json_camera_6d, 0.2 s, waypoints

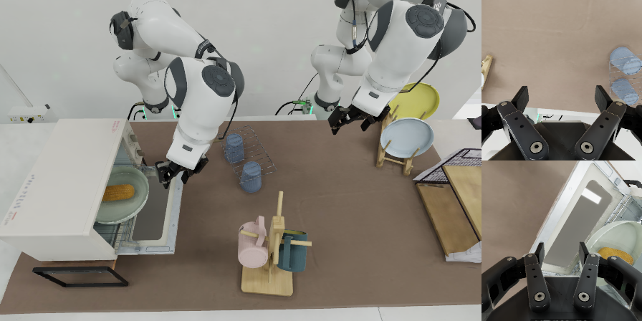R -179 58 743, -39 62 68, -77 18 -61, 52. L 309 -86 785, -6 48 88, -98 12 -13, 88. Camera 916, 1 -61 -80
{"right": {"position": [-0.179, 0.058, 0.743], "rotation": [0.500, 0.764, -0.408, -0.771, 0.179, -0.612], "gripper": 0.052}, "left": {"position": [0.309, -0.086, 0.785], "rotation": [0.164, 0.872, -0.462, -0.985, 0.118, -0.127], "gripper": 0.088}}

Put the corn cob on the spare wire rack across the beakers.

{"right": {"position": [-0.201, 0.051, 0.722], "rotation": [0.617, 0.752, -0.232, -0.645, 0.315, -0.696], "gripper": 0.075}, "left": {"position": [0.309, -0.086, 0.785], "rotation": [0.163, 0.872, -0.462, -0.985, 0.116, -0.129], "gripper": 0.088}}
